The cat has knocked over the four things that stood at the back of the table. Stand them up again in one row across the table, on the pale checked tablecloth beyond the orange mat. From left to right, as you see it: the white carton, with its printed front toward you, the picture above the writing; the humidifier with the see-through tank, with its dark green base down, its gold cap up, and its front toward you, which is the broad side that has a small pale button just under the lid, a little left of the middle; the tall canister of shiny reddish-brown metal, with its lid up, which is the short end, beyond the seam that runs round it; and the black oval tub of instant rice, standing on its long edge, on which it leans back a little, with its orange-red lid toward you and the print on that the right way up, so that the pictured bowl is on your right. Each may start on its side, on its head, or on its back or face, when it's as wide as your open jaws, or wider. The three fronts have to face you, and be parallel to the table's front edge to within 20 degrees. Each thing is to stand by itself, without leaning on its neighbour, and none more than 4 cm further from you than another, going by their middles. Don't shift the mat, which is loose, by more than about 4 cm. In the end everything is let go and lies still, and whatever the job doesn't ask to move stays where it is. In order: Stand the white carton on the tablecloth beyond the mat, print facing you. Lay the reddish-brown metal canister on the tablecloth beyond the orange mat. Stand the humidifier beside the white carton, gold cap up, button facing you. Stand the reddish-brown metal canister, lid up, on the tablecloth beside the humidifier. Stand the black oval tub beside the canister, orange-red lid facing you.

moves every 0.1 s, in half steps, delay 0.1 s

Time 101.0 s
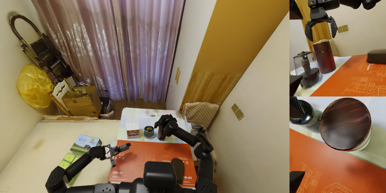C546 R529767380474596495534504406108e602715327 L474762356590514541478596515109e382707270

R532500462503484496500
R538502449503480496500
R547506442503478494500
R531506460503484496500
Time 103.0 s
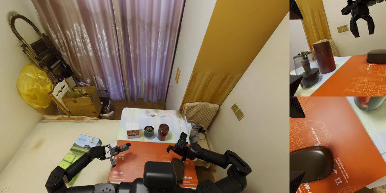C546 R564776336494600498585504447108e640707294 L474762356590514541478596515109e382707270

R526530465500486496500
R528538464501484496500
R530538462501486496500
R522532469501488496500
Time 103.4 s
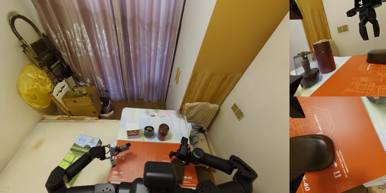C546 R571783327497600499591502459108e644706285 L474762356590514541478596515109e382707270

R513520478500492496500
R508520487500494498500
R505522493
R507522493500496498500
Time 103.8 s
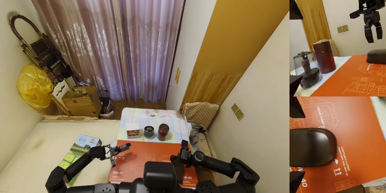C546 R573787324499600500594501465108e645705282 L474762356590514541478596515109e382707270

R505518495
R503516496500498498500
R503516496
R503516496500496500500
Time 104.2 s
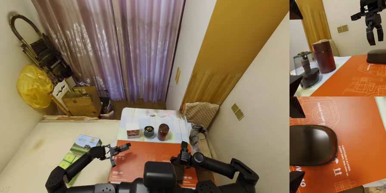C546 R574791323500600501594500467108e645706281 L474762356590514541478596515109e382707270

R504516498
R504510500
R502504500e501492506
Re501492506
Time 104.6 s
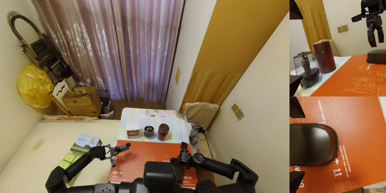C546 R575793322500600500595500468108e645706281 L474762356590514541478596515109e382707270

R502498504
hold
hold
hold
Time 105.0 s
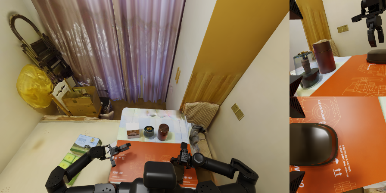C546 R575793322500600500595500468108e645706282 L474762356590514541478596515109e382707271

R500514500 L527508489498504500500
R500526500 L551514475496508500500
R502528498 L566518464494512501500
R502522498 L566520464496512500500
R500520500 L566518466496510499500
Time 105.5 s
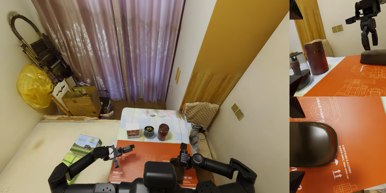C546 R575797322500600501595500469108e645707282 L484764352592515536478596515109e382706275

R500514500 L545516474496508500500
R500514500 L545516472494508501500
R500516500 L555518471496508500500
R500518500 L566518462494512501500
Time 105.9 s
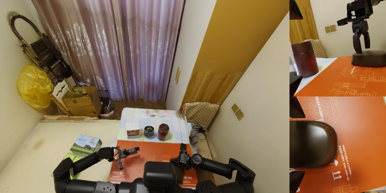C546 R575800322500600501595500468108e644708283 L495766347594516530479597514109e383706282

R500512500 L543514472496508500500
R502508500 L543514474496508499500
R500508500 L557518469496510500500
R500510500 L566518462494512501500
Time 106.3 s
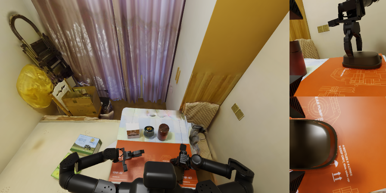C546 R575802322500600501595500468108e644708283 L505769342596517523480597513109e386706291

R500506500 L543514472496508500500e514516529
L543516474496508500500e516520528
L555516471496508499500
L564516466496510499500
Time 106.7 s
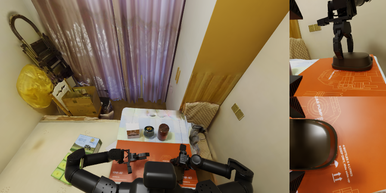C546 R575803322500600500595500468108e644709283 L516772337597517517480597512109e390709300

L543512474496508500500
R500502502500500500460 L543512476496508500500
R500502502500500500460 L555516475496508500500
R500500500500500500460 L564518466496510500500
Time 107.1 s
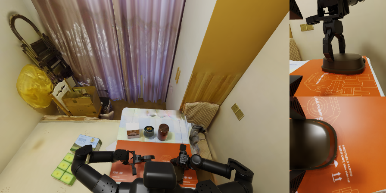C546 R575803322500600500595500468101e644709283 L527774331598518510481598511109e396712309

R500500500500500500460 L541512477496508500500
R500496500500500500460 L542512479496508500500
R500492500500500500460 L550516478496508500500
R498490498 L551514473496508500500e535530526
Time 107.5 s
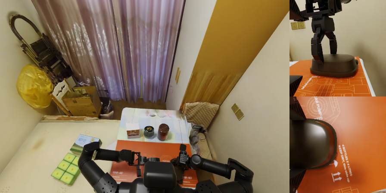C546 R575803322500600500595500468099e644709283 L537777326598518503482598509109e403715317

R498490502 L540512481498506500500e528528517
R498492502 L527506487
R500488504 L521508487498504500500
R500486502 L519508490
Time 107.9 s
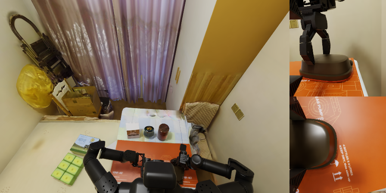C546 R575802322500600500595500468099e644708283 L545779323598518499482598508109e409719321

R500486504 L519506490498504500500
R498488502 L515506492
R498488502 L513504494
R500490502 L513504492500502500500
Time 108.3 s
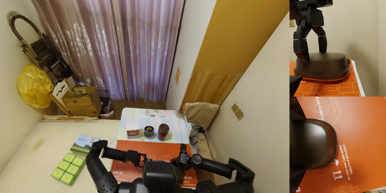C546 R575800322500600500595500468099e644708283 L548780321598518497482598508109e412721323

R500490504 L513506492
R500490502e500488504 L513506494498502500500
R498492502e500488504 L508504497
R500494502
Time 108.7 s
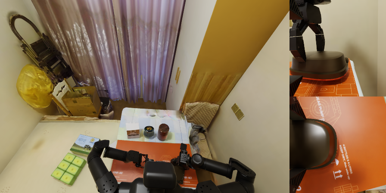C546 R575799322500600500595500468099e645707283 L551780320598518495482598508109e414722324

R498496502
hold
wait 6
R495488509502500504490
R490478515505500507490
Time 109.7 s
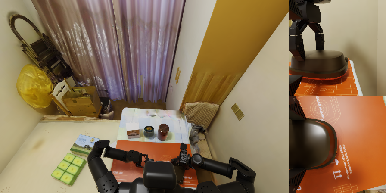C546 R575798322500600500595500468099e645706283 L551781320598518495482598507109e414722324

R485466524507500511490
R481458529508498515490
R482454532508498515490
R484454534508500515490
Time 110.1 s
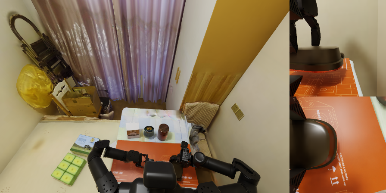C546 R571791326490599504595510469099e646703281 L551781320598518495482598507109e414722324

R487464528507500511490
R495474521507500507490
R497488510 L526504497
R500496504 L552510496502500498500
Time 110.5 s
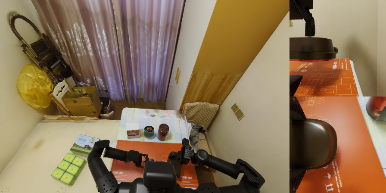C546 R568785331483598509594519470099e646701279 L552781320598518495482598507109e416723325

L562510494
L556512499500498498500
L544508500
L532506500500500498500
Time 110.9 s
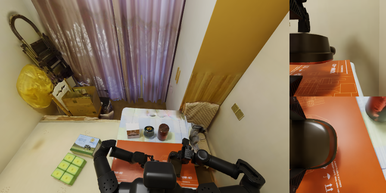C546 R568784331483598509594519470099e647701278 L563783319598517495484598508109e425727328

L520504501
L512502502
L506500501500498498460
L502500502500498498460
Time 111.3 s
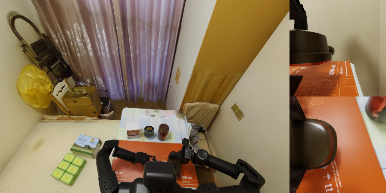C546 R568784331483598509594519470099e647701278 L567784318599516495484599507107e428729329

L500500502500500500460
L500500502502500500460
L500498502502500500460
L500498502502500500460
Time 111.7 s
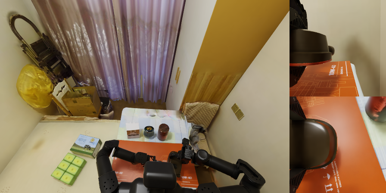C546 R568784331483598509594519470099e647701278 L567784318599516496485599507061e429730329

L500500500500500500460
L500500500500500500460
L500498500500500500460
R500500500498500500514
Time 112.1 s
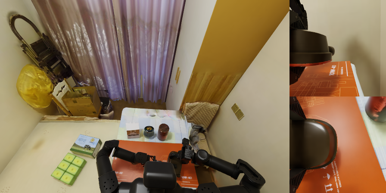C546 R568784331483598509594519470099e647701278 L567784319599515496485599507058e429730329

R500500500498500500510
R500500502500500500508
R500502500500500500505
hold
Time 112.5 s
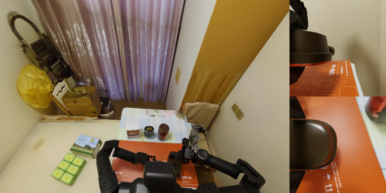C546 R568784331482598509593519470107e647701278 L567784318599516496484598507058e429730329

hold
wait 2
R504486498
R506474497
R506476499
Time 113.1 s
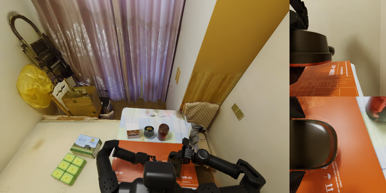C546 R568782331482598508593519470108e647700278 L567784318599516496485599507058e429730329

R506480499
R504480498
R504482500
R504484500
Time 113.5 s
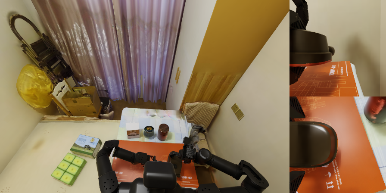C546 R569778331482598508593520470108e647699276 L567784318599516496485599507058e429730329

R504484500
R504484500
R504484498
R502490498
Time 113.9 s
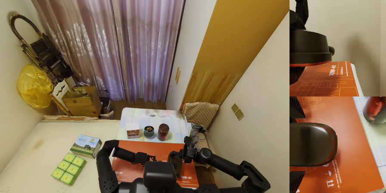C546 R570775330482598508593520470108e647698275 L567784318599516496485599507058e429730329

hold
hold
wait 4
R508494501504492500500 L498494502492502499490
R515488504508486501500 L497488504482504500490
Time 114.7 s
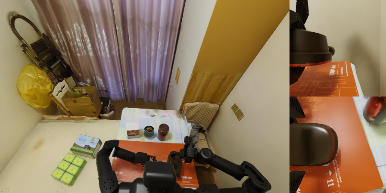C546 R570774330482598509594519472108e648698274 L567783318599515495485599506058e429729329

R523482509512480502500 L496480513474504499490
R529478508515474504500 L496474517468506498490
R533476510515472504500 L494474519466506498490
R534474512514474502500 L496474519468506498490
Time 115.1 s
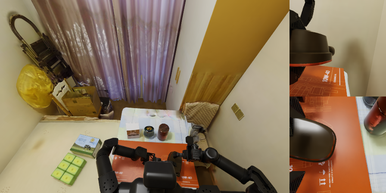C546 R573771330478597513596523487108e649696269 L566780319598513489485598488058e429727330

R532474512514474502500 L498474514466508498490
R530474510515474504500 L498474516466508498490
R529472508515474504500 L496474519466506498490
R529472508517472504500 L496476517466506498490
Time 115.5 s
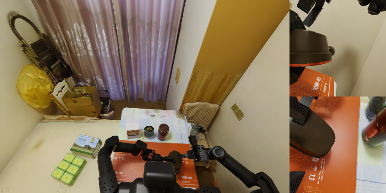C546 R580766332472594518596526513108e649694262 L565774322598507480485591461058e432726332

R529470508517472504500 L496476517464508499490
R529468508514474502500 L496478515464508499490e526524499
R527468509514474502500 L496482515466508498490e526528495
R525466509517474504500 L496478515463506497490
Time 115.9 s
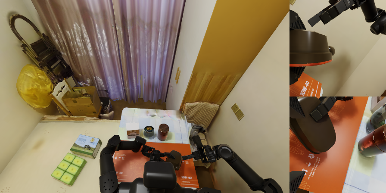C546 R585760332465591520589527536108e649693257 L564769325596501474483578440058e437728333

R523464507517474504500 L498476516463506497490
R519462506516472502500 L494482515464508499490
R510462503516472502500 L494484513464508499490
R506460501517472504500e496496470 L494484513463508497490
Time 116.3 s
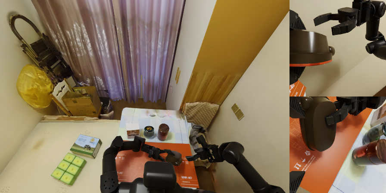C546 R589753333457588522579524557108e649694253 L563764329595491470481560422058e442732332

R492468499515472504500e497494472 L495484511463508497490
R479478495514472502500 L495484511466508498490
R467494494514472502500 L495482511466508498490
R465506496514472502500 L495482511463510497490e500528482
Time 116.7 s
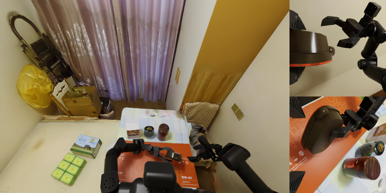C546 R586747333450584522564518574108e648694247 L562760333594482470478537410058e446736331

R465518494513470504500 L495482509463510497490e496530480
R469522496511472505500 L496480513465506494490
R481518494504484503500 L495484511479502497490
R483516494502486502500 L497488504484502498490
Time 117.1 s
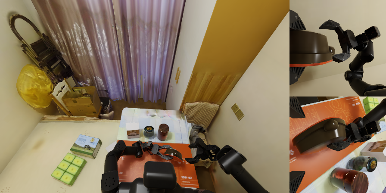C546 R580749334444580521548511587108e647695244 L561757336592474470473515405058e446740328

R484516498504484501500 L497486508481504496490
R484518498504486501500 L497488508481504496490
R488516498504488501500 L499490504484504498490
R491510495502492502500 L498492502492502497490
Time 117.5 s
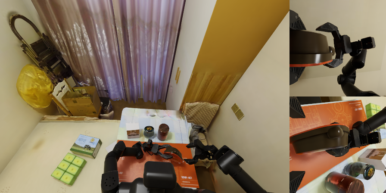C546 R577751334442579518539508592108e647695244 L561755337591469471471503404058e445741328

R494510497502494502500 L497492506492502497490
R492512499504490501500 L497492506488502498490
R490514497502488502500 L499490506486502498490e491510491
R496512497500494502500 L498492502492502497490e493510491
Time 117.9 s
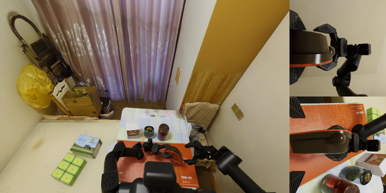C546 R575753334440578517533505594108e647696244 L561754338590467472469496405058e444741327

R498506498 L496492502
L498496500
hold
hold
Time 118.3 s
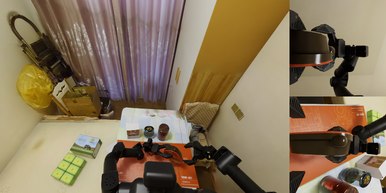C546 R575754334439577516531505595108e647696244 L560754339590465473469494405058e444742326

hold
hold
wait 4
R484526504
R467550508
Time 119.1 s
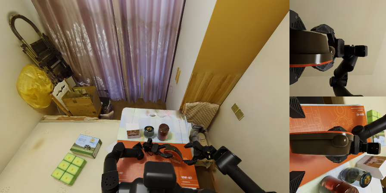C546 R574755334439577516532505595108e647696245 L560754339590465473469494405058e444743326

R460554503496498502500
R462550501
R472538503
R478530501
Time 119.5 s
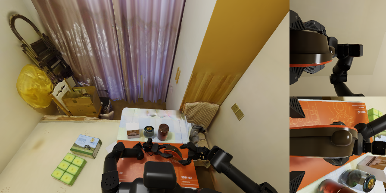C546 R568765336438577516532506595108e648696251 L560754339589465473469494405058e444743326

R488518501
R492510499
R496504502500502500460
R498500502500500502460
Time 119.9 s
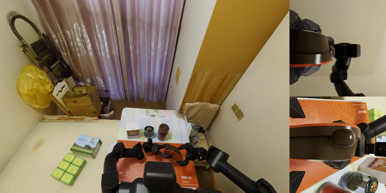C546 R565768336438577515532507595106e649696254 L560754339589465473469494405058e444743326

R500500500500500500460
R500500500500500500460
R500498500500500500460
R498498500502500500460
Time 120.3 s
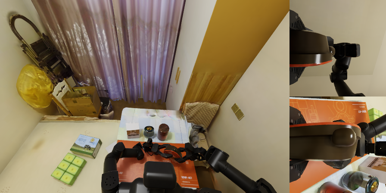C546 R565768336438577515532507595060e649696254 L560754339589465473469494405058e444743326

R500498502502500500460
R500498502502500500460
R500498502502500500460
L500500500500500500540
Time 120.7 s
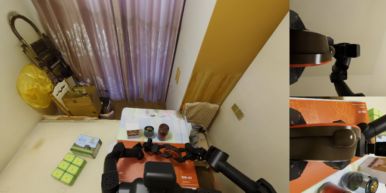C546 R565768336438577515532507595058e649696254 L560754339589465473469494405058e444743326

L500500500500500500540
L500502500500500502540
L500504500498500502532
L498506500500500502518
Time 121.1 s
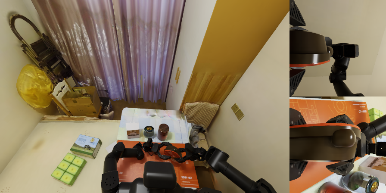C546 R565769336438577515532507595058e649696254 L560752339589464473469494405095e444743326

L498508500500500502509
L498508500
L498506500
L498506500
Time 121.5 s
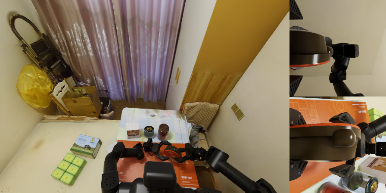C546 R565768336438577515532507595058e649696254 L560752339589464473469494405109e444742326

L498508500
L484512504
L471518508
L460522515
L460522515
L466520514
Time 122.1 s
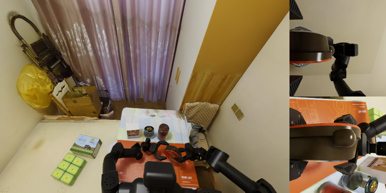C546 R565768336438577515532507595058e649696254 L555755340589464472468494405109e441743325

L473516509
L477514509
L479514509
L481512506e487508490
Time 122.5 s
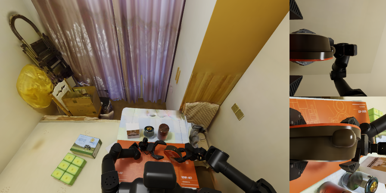C546 R565768336438577515532507595057e649696254 L550757342589464472468494405109e439743324

L483512506e487508490
L485512506
L485512506
L485510506
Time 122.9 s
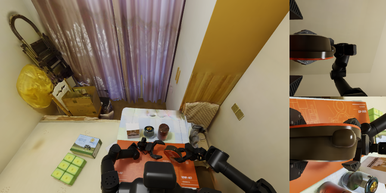C546 R565768336438577515532507595057e649696254 L547758343589464472468495405109e437744323

L491510505
L496508502
L498506500
L498506500
